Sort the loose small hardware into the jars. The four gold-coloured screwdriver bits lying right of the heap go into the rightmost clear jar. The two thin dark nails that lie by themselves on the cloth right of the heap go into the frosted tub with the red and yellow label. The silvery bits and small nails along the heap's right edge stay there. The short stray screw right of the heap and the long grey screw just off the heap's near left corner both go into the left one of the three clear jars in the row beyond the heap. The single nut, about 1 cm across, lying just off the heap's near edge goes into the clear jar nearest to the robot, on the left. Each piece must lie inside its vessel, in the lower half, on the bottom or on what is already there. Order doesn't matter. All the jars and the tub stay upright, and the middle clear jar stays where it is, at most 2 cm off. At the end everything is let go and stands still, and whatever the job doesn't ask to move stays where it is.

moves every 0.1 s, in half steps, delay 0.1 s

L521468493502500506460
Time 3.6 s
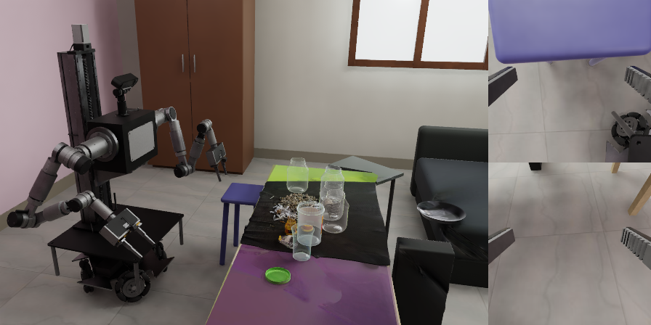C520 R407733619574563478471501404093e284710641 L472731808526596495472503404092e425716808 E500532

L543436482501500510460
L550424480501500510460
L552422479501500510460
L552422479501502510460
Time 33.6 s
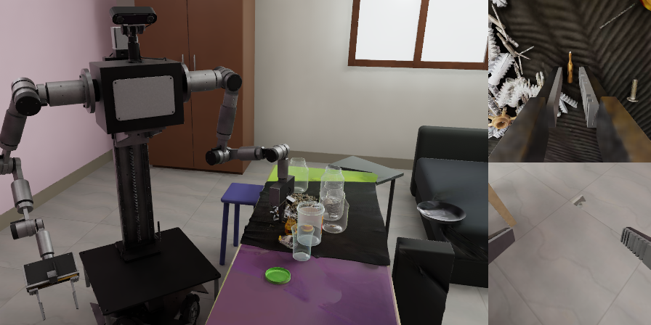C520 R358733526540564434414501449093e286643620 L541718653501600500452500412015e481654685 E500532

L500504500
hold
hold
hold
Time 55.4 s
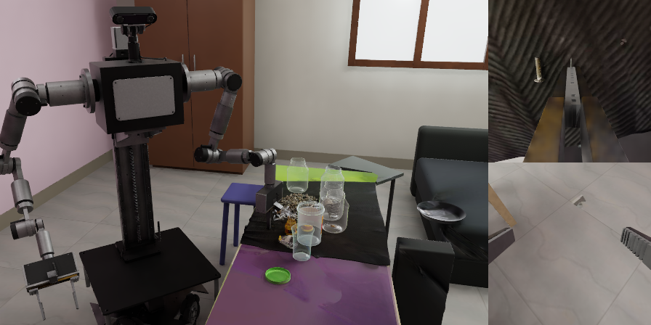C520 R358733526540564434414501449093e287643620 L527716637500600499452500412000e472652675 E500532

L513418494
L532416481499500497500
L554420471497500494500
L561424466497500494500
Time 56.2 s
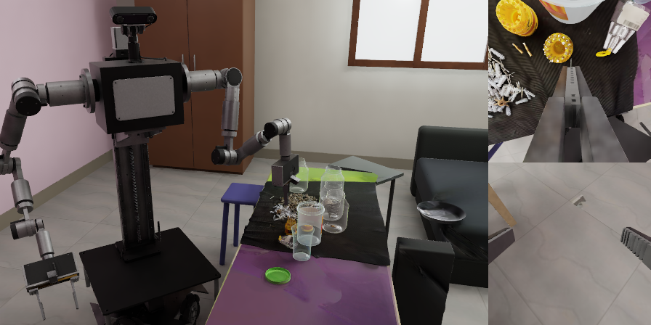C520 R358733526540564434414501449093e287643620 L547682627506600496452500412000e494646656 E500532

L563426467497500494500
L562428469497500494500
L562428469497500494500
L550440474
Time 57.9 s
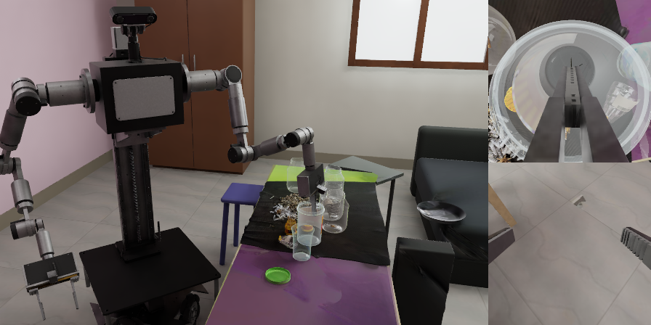C520 R358733526540564434414501449093e287643620 L569694614513599493452501412000e507643655 E500532

L493560505e487514522
L495522504e495504509
L499504502
hold
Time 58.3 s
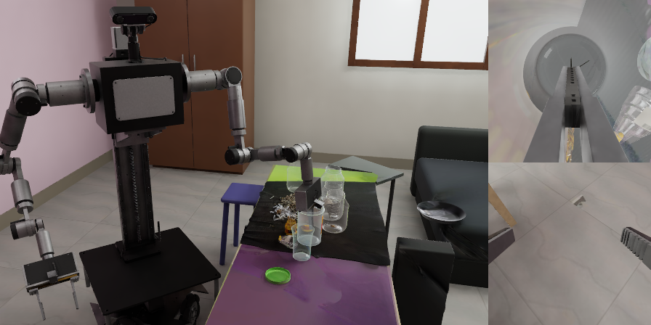C520 R358733526540564434414501449093e287643620 L567706615512599494452500412000e504646660 E500532

hold
hold
L500500500500500500514
L500500500500500500512
L500500500500500500506
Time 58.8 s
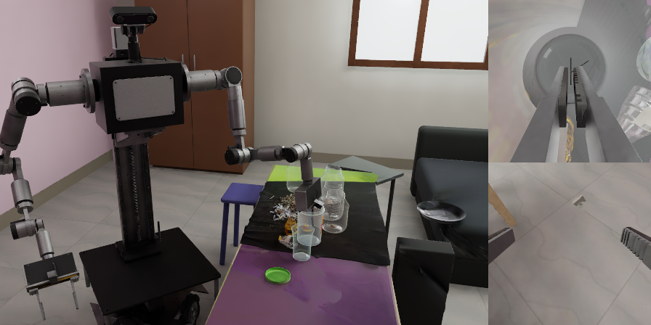C520 R358733526540564434414501449093e287643620 L567706615512599494452500412009e504646660 E500532

hold
hold
hold
L500478500
L501456498
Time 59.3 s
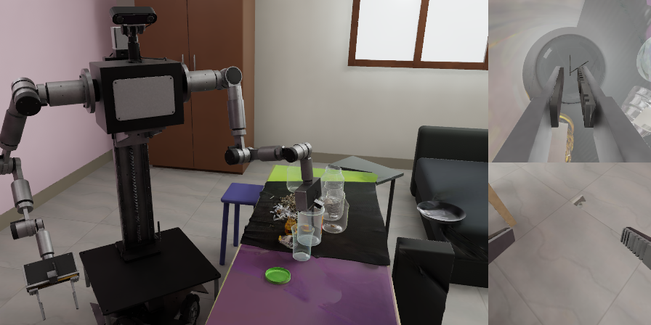C520 R358733526540564434414501449093e287643620 L567705616512599494452500412012e504646659 E500532

L500428500
L500406500
L501404498498498499500
L501410498500496500500
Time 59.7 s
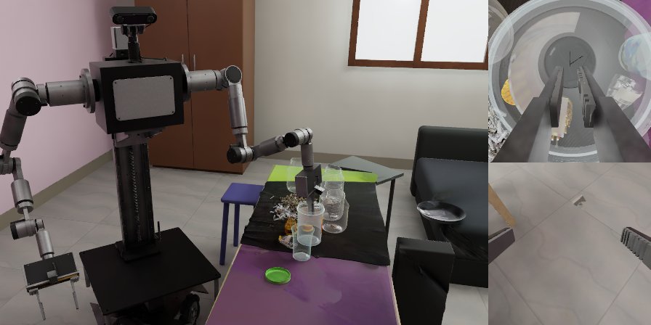C520 R358733526540564434414501449093e287643620 L566687616511599493453499412012e507642654 E500532

L498414503500482500500
L495416509498470499500
L492434518500472500500
L487450527500476500500
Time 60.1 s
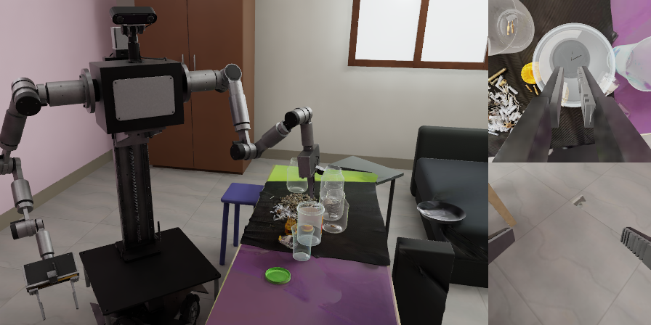C520 R358733526540564434414501449093e287643620 L566671617513599495466500406012e510637648 E500532

L491474516498486499500
L498496503
hold
hold
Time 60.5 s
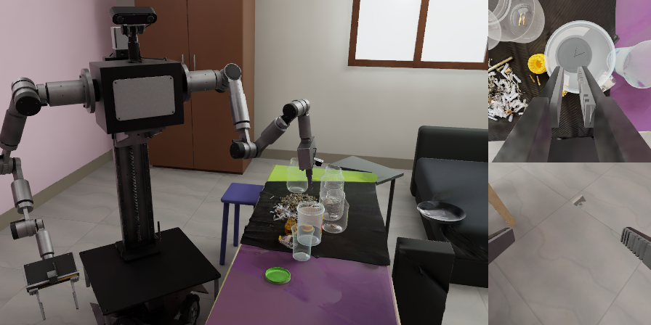C520 R358733526540564434414501449093e287643620 L565666620514599496474499403012e509637647 E500532

L494510510e492508509
L478540538500496500500e471532534
L459568571499492502500e445556563
L446580598501490503500e430564584
L441570609503490499500e423556594
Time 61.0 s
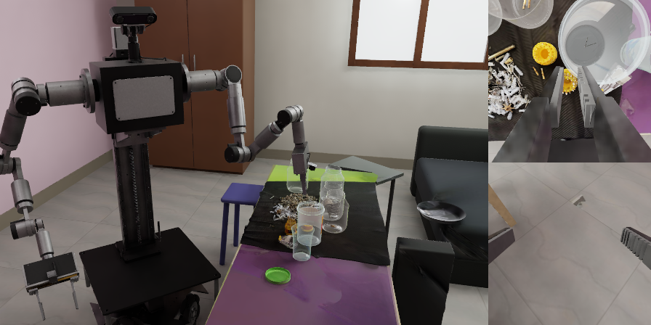C520 R358733526540564434414501449093e286643620 L559676630514599495478498403012e502643654 E500532

L448552602503492499500e430542585
L465534572502494501500e454522556
L489510526e481508521
L497502505
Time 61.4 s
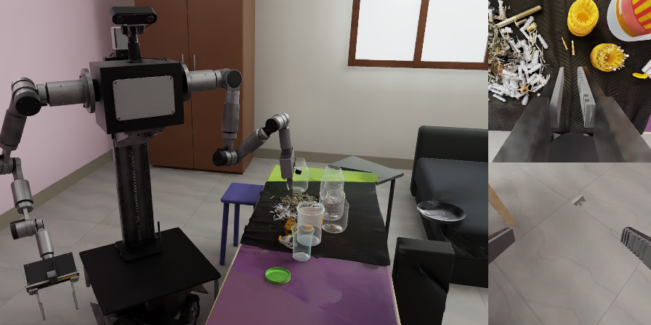C520 R358733526540564434414501449093e286643620 L550685648514599497483500401012e490652669 E500532

hold
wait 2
L504512498e495502504
L511544493503500499500e486506517
L513580489e475508532
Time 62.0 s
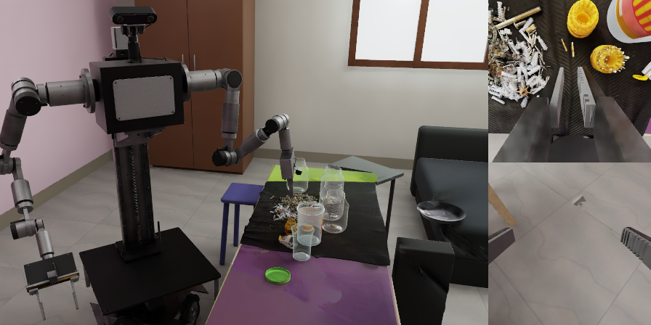C520 R358733526540564434414501449093e287643620 L551688647515599497483499401012e489652671 E500532

L508606491e466510543
L500614496e464508546
L490602501e468506539
L489566503e478502526
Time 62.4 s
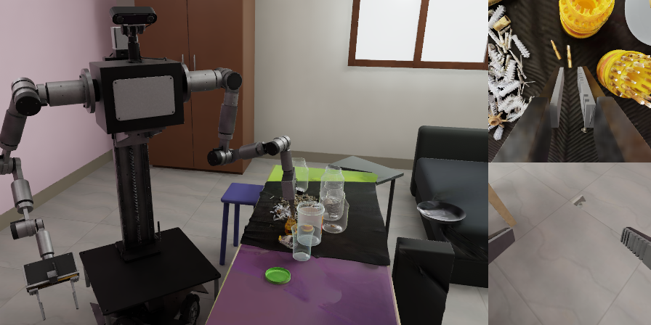C520 R358733526540564434414501449093e287643620 L552709645515599498483500401012e483654678 E500532

L495526501e491500511
L499504502
hold
hold
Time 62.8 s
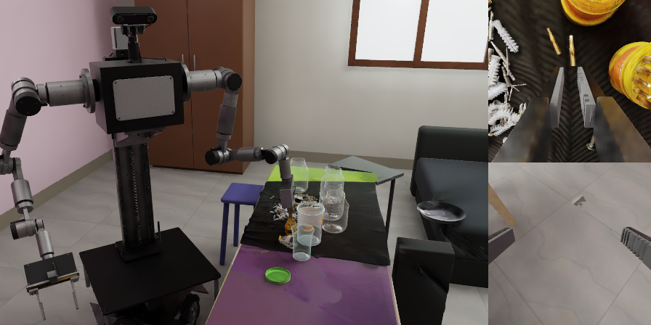C520 R358733526540564434414501449093e287643620 L551716646514599498484500401012e481654681 E500532

hold
L503502499
L504504500
L503504499
L503504499
L504504500
L504502500
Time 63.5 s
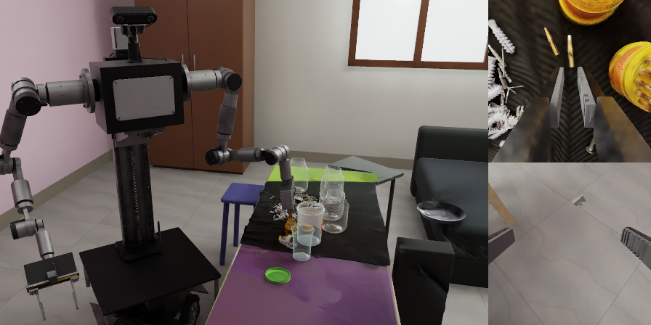C520 R358733526540564434414501449093e287643620 L551717646514599498483500401012e481654681 E500532

L503502499
L503504499
L504504500
hold
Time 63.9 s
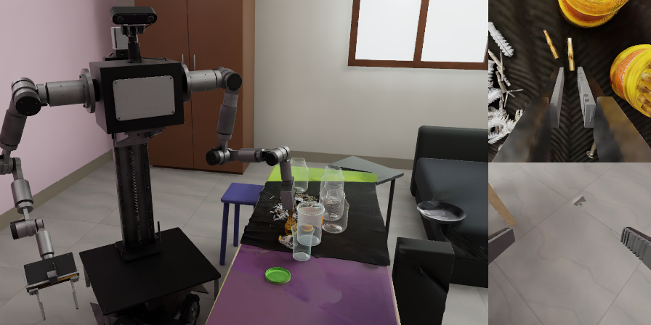C520 R358733526540564434414501449093e287643620 L552718646514599498483500401012e482654681 E500532

L500502500
L500504500
hold
L500504500
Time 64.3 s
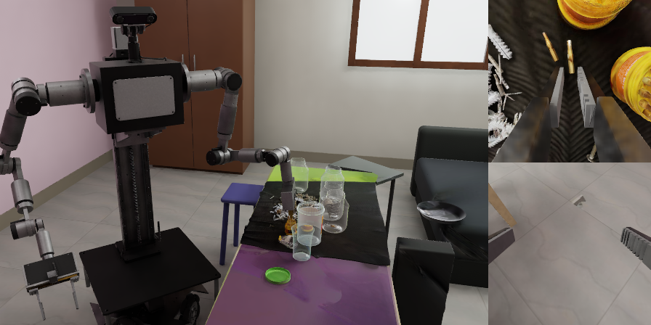C520 R358733526540564434414501449093e287643620 L552718645514599498483500401012e482654681 E500532

L500504500
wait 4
L501502498
L503502499
hold
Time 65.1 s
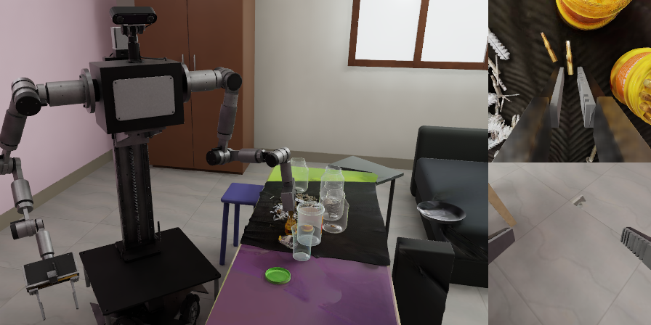C520 R358733526540564434414501449093e287643620 L552719645514599498483500401012e482654681 E500532

hold
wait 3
L503500499498500499488
L503500499498500499488
hold
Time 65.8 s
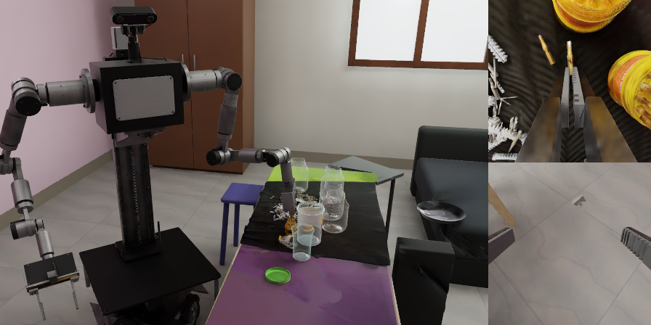C520 R358733526540564434414501449093e287643620 L553719645514599497483499401003e482654681 E500532

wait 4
L500480500
L500460500
L501436503
L503416499
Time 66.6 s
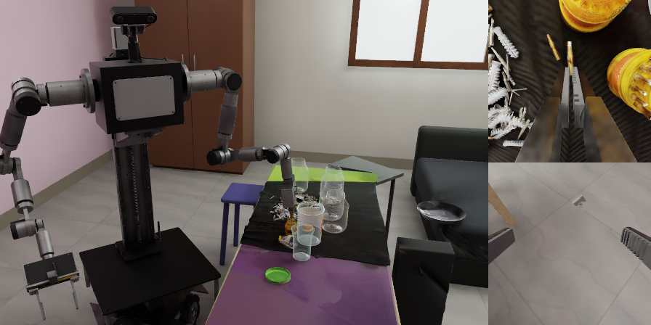C520 R358733526540564434414501449093e287643620 L552713646514599498484500401003e484654680 E500532

L524412498501500503497
L547416495500500504497
L562418489500500504497
L565424491500500507497
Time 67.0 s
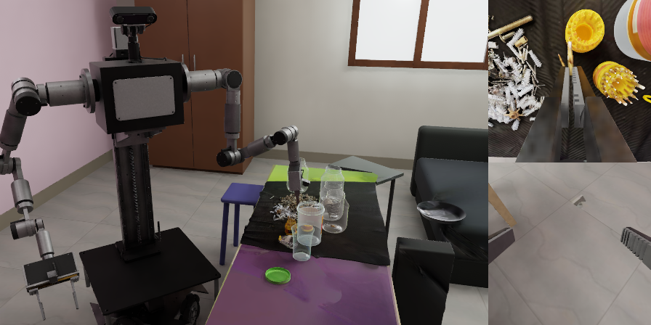C520 R358733526540564434414501449093e287643620 L559695645512599498484500401003e496651673 E500532

L570422492500500507497
L569424493
L571420490500500504497
L569424493500500507497
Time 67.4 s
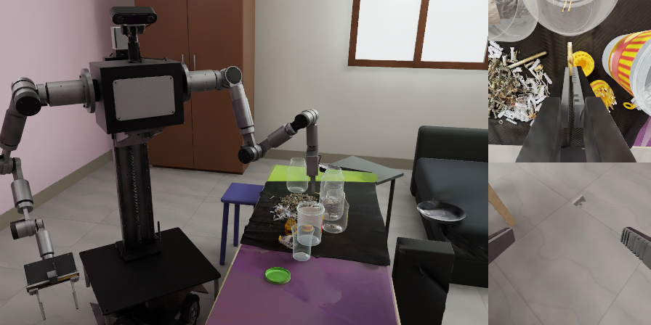C520 R358733526540564434414501449093e287643620 L573679644507600499483500401003e517642665 E500532

L569422493500500504497
L567424492500500504497
L554440494501500505497
L539454497
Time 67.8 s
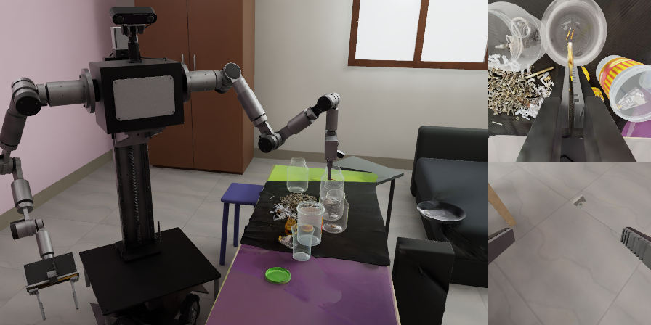C520 R358733526540564434414501449093e287643620 L587664643502600499484500401003e534629660 E500532

L520476498
L505494499
hold
hold
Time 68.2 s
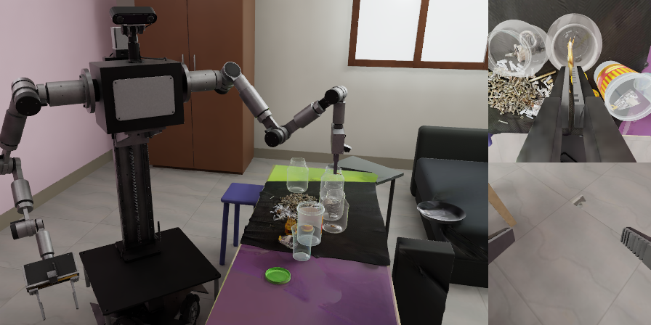C520 R358733526540564434414501449093e287643620 L591659642501600500484500401003e538624660 E500532

hold
L504516498e498504503
L510562490e488518509
L515616486e474536517
L510652487e465544521
L501660498e463544525
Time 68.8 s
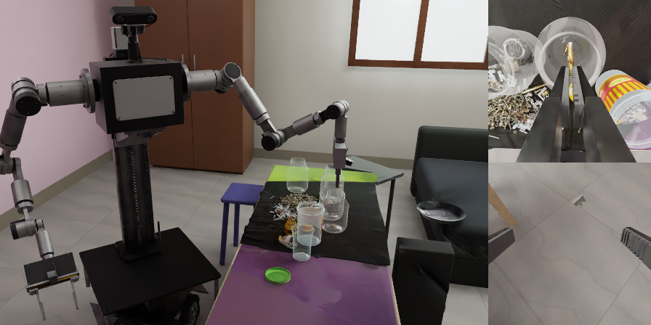C520 R358733526540564434414501449093e287643620 L595681639502600500483500401003e534630663 E500532

L493638505e468536523
L490588506e479522516
L494536506e493508508
L499506502
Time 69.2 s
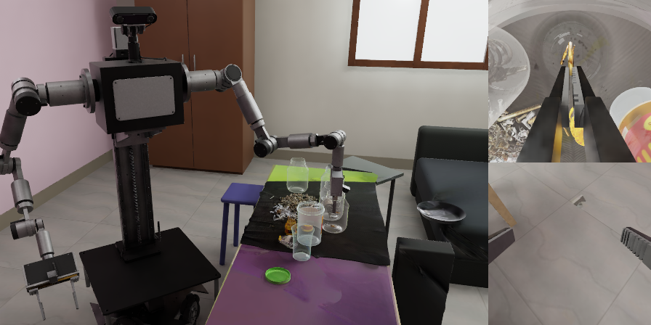C520 R358733526540564434414501449093e286643620 L593701641501600500483500401003e529636666 E500532

hold
hold
hold
L500500500499500502514
L500500500499500502514
